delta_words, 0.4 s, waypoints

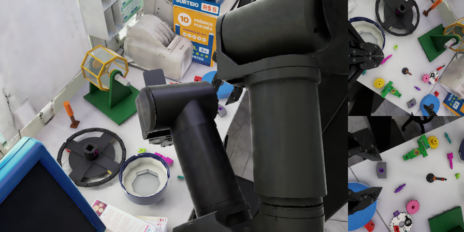R 177 785 741, -28 94 -19, -59 -1 81, 68. L -38 677 479, -11 91 41, 97 0 26, 0. Camera 847, 0 77 64, 100 0 0

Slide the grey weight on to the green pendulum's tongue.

R right 3 down 24 near 10 ccw 1 open 1 L right 0 tipaway 0
